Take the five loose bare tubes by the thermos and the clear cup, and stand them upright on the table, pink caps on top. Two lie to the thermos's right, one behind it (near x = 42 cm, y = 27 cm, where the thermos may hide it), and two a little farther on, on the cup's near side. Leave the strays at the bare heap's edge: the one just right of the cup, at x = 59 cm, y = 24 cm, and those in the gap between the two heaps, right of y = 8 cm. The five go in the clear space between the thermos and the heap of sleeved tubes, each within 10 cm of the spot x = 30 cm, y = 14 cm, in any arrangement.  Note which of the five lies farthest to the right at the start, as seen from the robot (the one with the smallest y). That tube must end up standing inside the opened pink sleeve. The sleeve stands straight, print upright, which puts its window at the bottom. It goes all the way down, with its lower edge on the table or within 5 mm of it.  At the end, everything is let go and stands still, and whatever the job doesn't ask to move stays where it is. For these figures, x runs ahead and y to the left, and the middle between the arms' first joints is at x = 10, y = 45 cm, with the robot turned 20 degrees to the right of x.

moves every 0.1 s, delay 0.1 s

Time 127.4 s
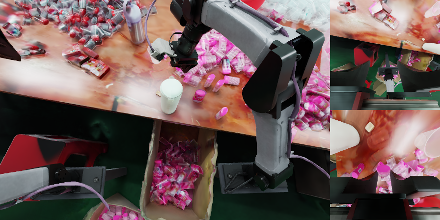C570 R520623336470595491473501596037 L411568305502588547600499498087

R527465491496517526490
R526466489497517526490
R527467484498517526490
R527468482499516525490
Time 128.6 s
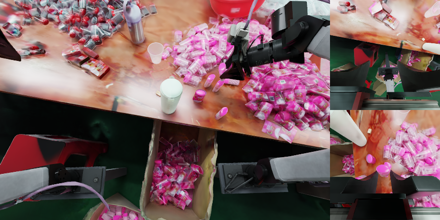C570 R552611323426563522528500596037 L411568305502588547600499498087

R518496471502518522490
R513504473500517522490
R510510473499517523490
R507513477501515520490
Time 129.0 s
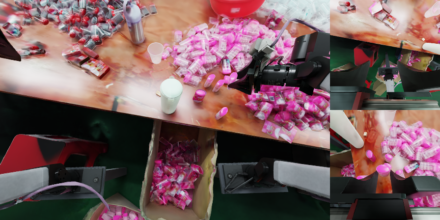C570 R561615317424549542548499588037 L411568305502588547600499498087

R504513480502512518490
R501516484501509516490
R499520486499507514490
R497514487497503511490
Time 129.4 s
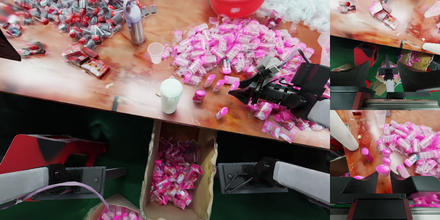C570 R564622315426535557561498580037 L411568305502588547600499498087

R497515488496502509490
R499513492501502506490
R498511492500501506490
R498512491498500505490
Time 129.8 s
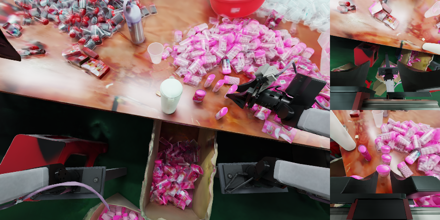C570 R564627314427531561564500577037 L411568305502588547600499498087

R499509494500500503490
R499508494
R499506494
R498505495500499502490
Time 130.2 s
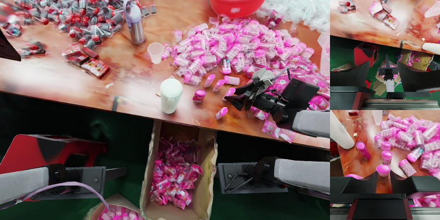C570 R564631313427531561565500576037 L411568305502588547600499498087

R498505496
R497506496501499501490
R496505496
R495504497499498501490
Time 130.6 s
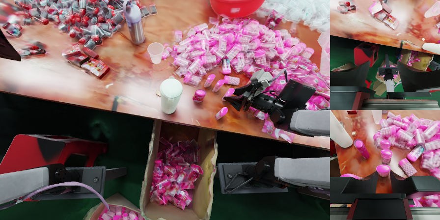C570 R565633314427530562565499576037 L411568305502588547600499498087

R496503496
R496502496
R496502496
R496502496
R496502496
R496502496
R497502496
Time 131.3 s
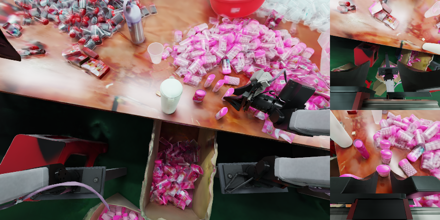C570 R564633314427530562564499577037 L411568305502588547600499498087

R498502496
R498502496
R498502497
R498502497
R498502497
R499502497
R499502497
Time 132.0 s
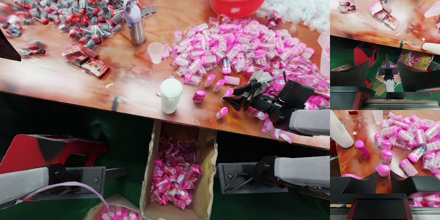C570 R564633314426530561564499577037 L411568305502588547600499498087

R500502498
R500502498
R500502498
R500502498
R500502498
R500502498
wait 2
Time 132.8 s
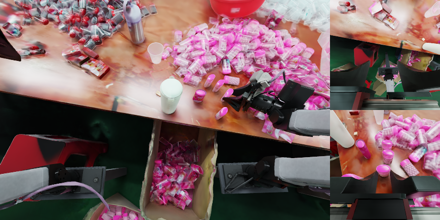C570 R563633314426529560563500578037 L411568305502588547600499498087

hold
hold
R501502500500501500523
R501501500500501500523
R502498503501500499516
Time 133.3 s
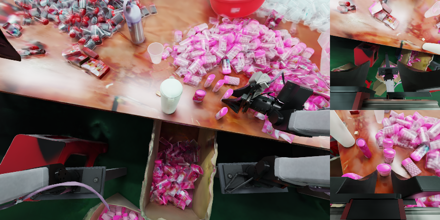C570 R563635312426531560563503577050 L411568305502588547600499498087

R503490510505500499500
R503488511506500499500
R503488511506500499500
R503484510505500499500
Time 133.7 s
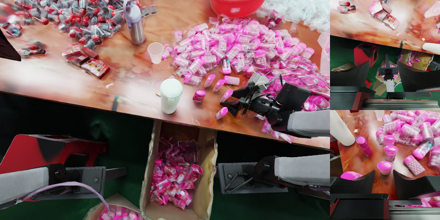C570 R563636311426531560564503577058 L411568305502588547600499498087

R504479511506500499500
R501466511504501499500
R498457509501502501500
R493448510
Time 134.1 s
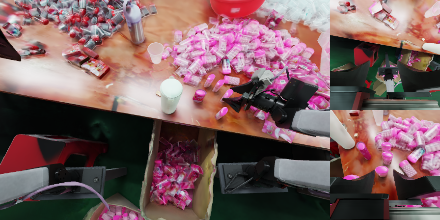C570 R564629314427530561564500577058 L411568305502588547600499498087

R490447510
R489456508500501501500
R490464508500500501500
R493482505498500501500
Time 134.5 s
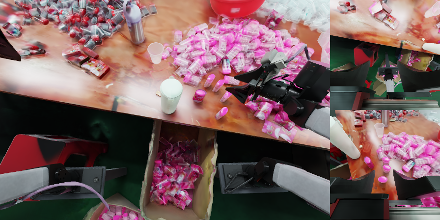C570 R560612317426528561563498577058 L411568305502588547600499498087

R496495501
R498501499497501500500
hold
hold
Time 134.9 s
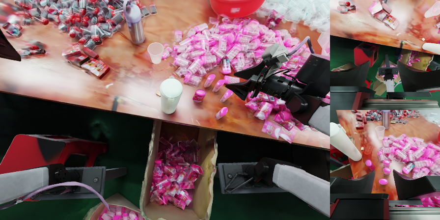C570 R559610317426529560563499578058 L411568305502588547600499498087

R500498501
R499498501
R499498501
R500498501
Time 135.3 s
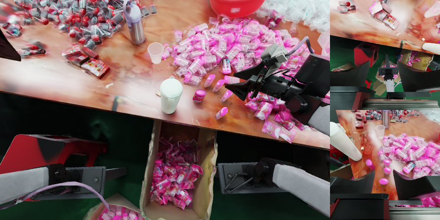C570 R559610317426530560563500578058 L411568305502588547600499498087

R500498501
hold
hold
hold
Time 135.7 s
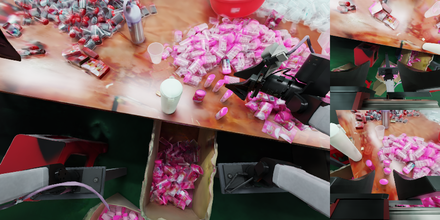C570 R559610317426530561563500577058 L411568305502588547600499498087

hold
hold
hold
hold
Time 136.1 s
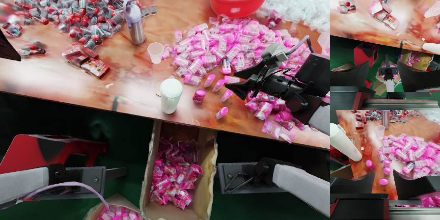C570 R559610317426530561563500577058 L411568305502588547600499498087

hold
hold
hold
hold
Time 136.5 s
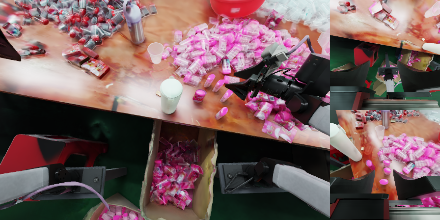C570 R559610317426530561563500577058 L411568305502588547600499498087

hold
hold
hold
hold
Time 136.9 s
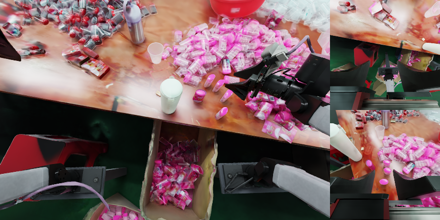C570 R559610317426530561563500577058 L411568305502588547600499498087

done
